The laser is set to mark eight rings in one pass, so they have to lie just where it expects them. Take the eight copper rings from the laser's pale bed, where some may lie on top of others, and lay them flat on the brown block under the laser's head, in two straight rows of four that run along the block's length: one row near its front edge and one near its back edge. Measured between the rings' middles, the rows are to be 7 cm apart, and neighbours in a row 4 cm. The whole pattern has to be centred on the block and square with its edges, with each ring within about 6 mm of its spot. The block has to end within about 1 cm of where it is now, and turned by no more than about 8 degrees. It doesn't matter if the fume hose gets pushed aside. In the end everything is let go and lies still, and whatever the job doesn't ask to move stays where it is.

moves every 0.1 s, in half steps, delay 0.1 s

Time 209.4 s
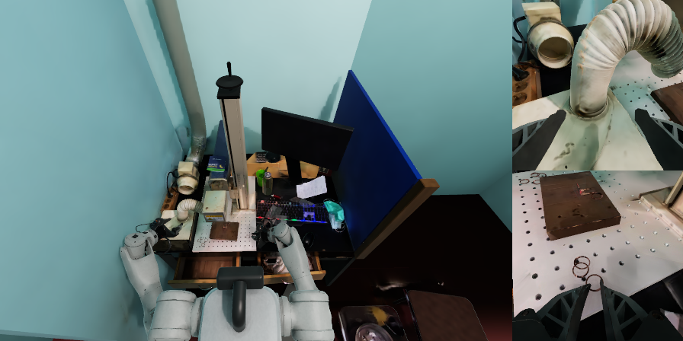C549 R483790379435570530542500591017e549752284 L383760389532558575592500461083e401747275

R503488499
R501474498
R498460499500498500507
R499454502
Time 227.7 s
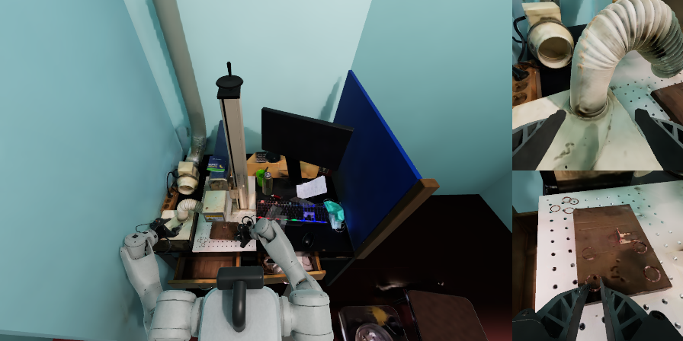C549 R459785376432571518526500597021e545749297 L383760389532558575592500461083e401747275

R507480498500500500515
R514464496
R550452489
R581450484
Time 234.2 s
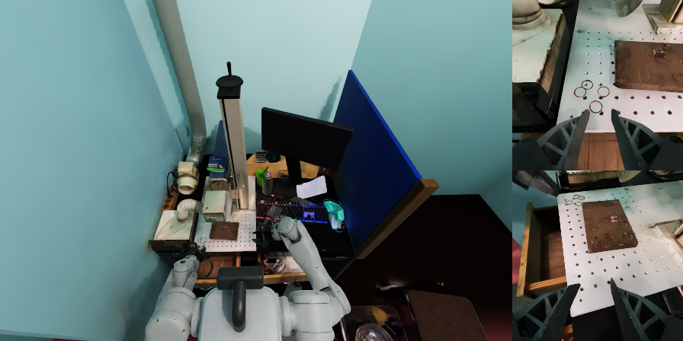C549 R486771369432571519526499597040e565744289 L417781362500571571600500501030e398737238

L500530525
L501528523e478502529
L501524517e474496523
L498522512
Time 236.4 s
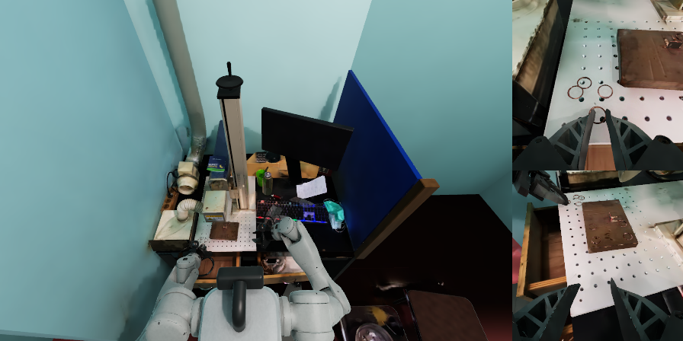C549 R486771369432571519526499597040e565744289 L417788366501572570600499500017e393737244

L496462507
L498476506
L498488506
L498490506e490494505
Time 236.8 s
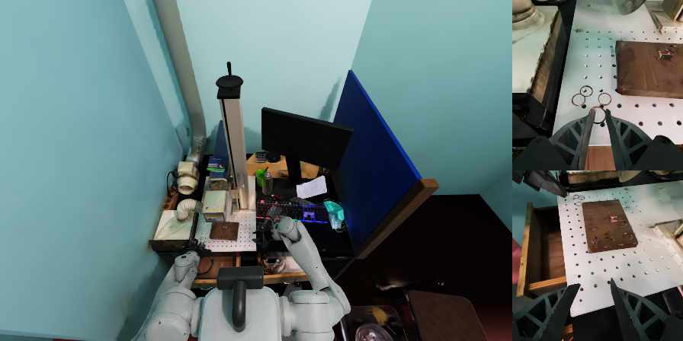C549 R486771369432571519526499597040e565744289 L417783366501572570600499499017e391735245

L498492506e490494505
L498492506
L499492504
L499494504
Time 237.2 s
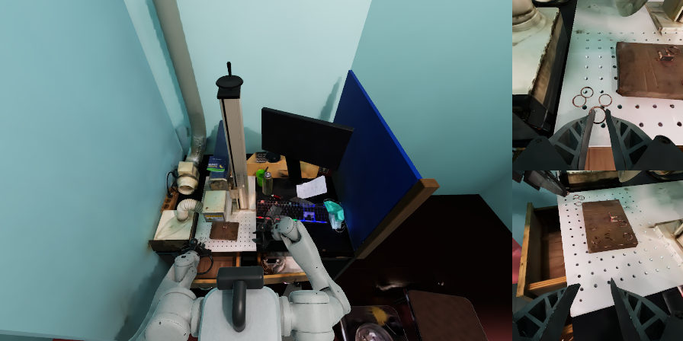C549 R486771369432571518526499597040e565744289 L417783367501571570600499500017e390735245

L499496504
hold
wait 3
L512498514504500501500
L526498529506500500500
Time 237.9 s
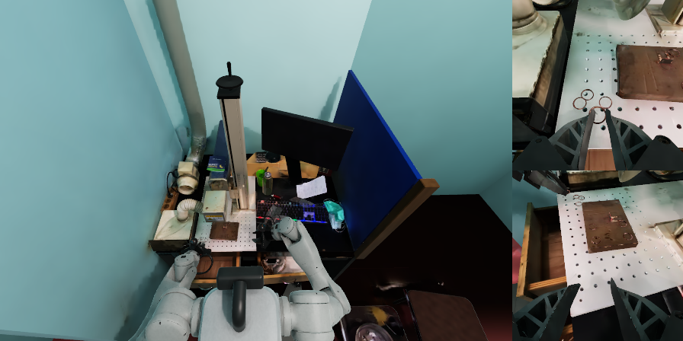C549 R486771369432571518526499597040e565744289 L417782368500571571600500500017e390735247

L551498556511500499500
L565494580513500500500
L580490593513500498500e534548591
L581488595513500498500e539540594
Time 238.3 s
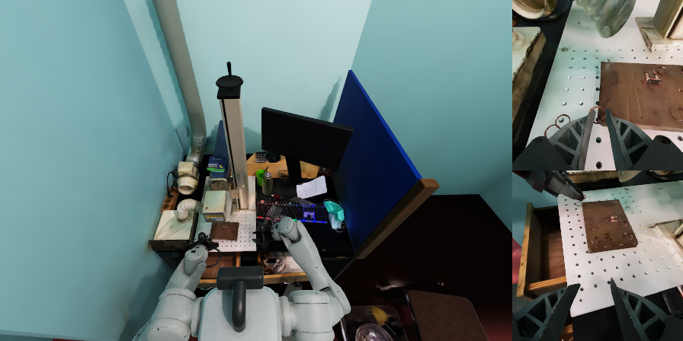C549 R486771369432571518526499597040e565744289 L426782379499566575600501500017e395742256

L572494584513502498500
L559500571511502497500
L540514544506500500500
L527520527
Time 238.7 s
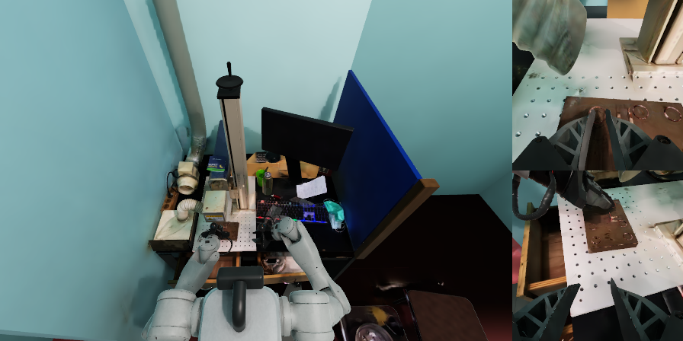C549 R486771369432571518526499597040e565744289 L438782394500559580600500500017e401748270

L513518511
L505510504
L504504499
L504502499
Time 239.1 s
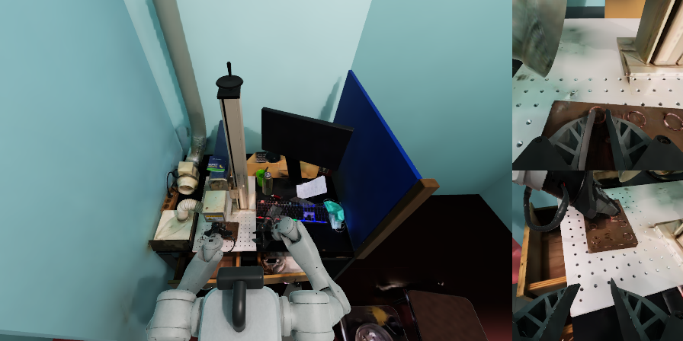C549 R486771369432571518526499597040e565744289 L440784396499559581600500501017e404749273

L504502499
L504502499
L504502499
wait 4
L500498500500502500514
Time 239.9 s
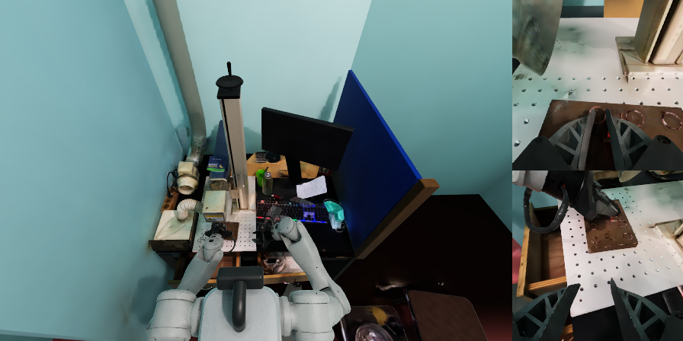C549 R486771369432571518526499597040e565744289 L441784396500559581600500500017e404749273

L500498500500502500512
L491484495500500500508
L487470489
L458472466498496499500
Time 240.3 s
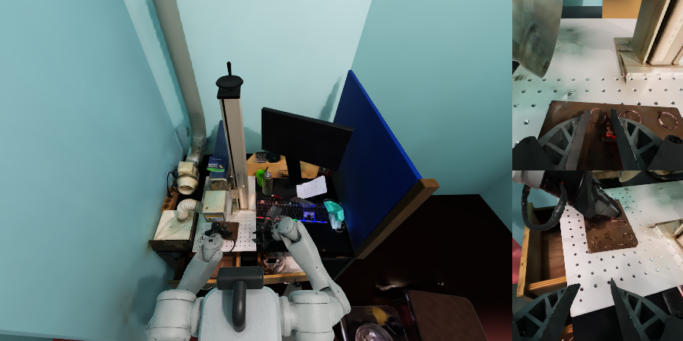C549 R486771369432571518526499597040e565744289 L441783396501559581600499500029e403748271

L436484444496494501500
L421498431492492504500
L421506426491490503500
L427510433489488503500
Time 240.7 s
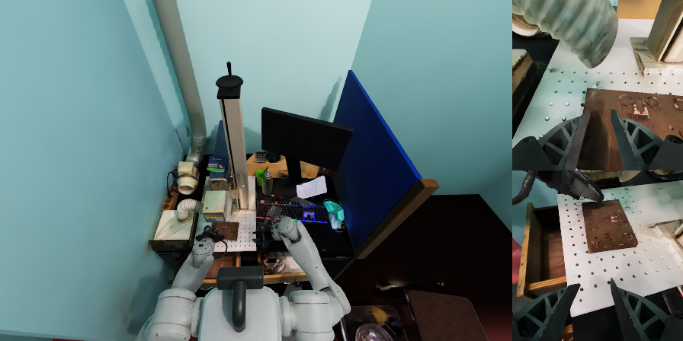C549 R486771369432571518526499597040e565744289 L429779386497561579600500504029e397745262

L435512439486488504500
L450510453487488502500
L460508462489488503500
L474506475491490501500e489490494
